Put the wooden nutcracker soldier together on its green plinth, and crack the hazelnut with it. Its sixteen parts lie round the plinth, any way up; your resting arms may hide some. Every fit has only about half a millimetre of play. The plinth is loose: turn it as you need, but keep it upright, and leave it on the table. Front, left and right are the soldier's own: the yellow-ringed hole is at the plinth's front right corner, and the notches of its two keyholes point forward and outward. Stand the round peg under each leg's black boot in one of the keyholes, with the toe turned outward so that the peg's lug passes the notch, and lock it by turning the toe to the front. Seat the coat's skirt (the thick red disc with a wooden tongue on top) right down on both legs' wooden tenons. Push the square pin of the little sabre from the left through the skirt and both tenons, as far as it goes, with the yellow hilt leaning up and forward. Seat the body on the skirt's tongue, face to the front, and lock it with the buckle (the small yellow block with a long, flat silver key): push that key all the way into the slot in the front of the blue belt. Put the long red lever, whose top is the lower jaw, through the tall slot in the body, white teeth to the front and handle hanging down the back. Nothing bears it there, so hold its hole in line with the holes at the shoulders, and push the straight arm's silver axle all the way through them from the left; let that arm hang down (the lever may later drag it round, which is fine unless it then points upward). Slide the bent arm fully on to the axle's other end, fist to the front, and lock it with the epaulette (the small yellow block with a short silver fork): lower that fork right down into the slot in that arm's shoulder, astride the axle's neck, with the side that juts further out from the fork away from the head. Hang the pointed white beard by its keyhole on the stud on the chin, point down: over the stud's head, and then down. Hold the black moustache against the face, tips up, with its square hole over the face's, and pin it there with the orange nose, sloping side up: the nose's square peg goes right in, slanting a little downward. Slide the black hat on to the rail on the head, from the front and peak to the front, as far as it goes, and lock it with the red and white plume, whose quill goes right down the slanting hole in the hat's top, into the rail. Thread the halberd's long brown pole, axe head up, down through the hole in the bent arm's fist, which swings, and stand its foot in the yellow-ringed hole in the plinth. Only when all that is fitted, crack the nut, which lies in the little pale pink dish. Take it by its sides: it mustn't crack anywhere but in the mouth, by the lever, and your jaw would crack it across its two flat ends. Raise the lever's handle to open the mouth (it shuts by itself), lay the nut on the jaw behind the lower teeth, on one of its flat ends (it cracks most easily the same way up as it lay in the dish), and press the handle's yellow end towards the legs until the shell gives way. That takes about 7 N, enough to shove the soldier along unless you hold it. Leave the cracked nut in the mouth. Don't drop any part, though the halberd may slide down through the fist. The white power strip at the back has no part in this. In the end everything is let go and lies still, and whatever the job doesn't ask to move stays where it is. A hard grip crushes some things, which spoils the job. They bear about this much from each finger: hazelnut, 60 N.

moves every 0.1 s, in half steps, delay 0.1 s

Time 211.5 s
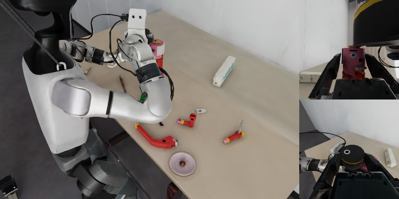C544 R492594432511526596599501488054e504603353 L505605426575450457449498414056e428618444

L500498500502500499491
L500498500502500499491
L500498500502500499491
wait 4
R503502501
R504502500501502497490
R507502500
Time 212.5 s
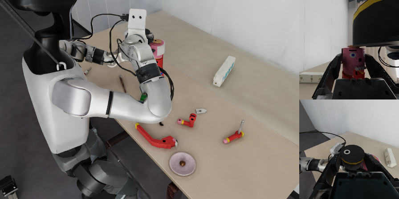C544 R493594432511526596599501488054e504603353 L506605426575451457449498414053e428618444

R509504499504502495490
R506504499
R506502499
R506502499
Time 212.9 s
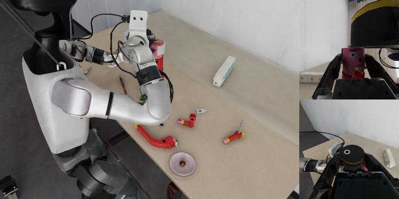C544 R494595432512524596599500487054e504604352 L506605426575451457450498414053e428618444

R505502497
R505502497e498508501
R503502498e497508502
R503504498
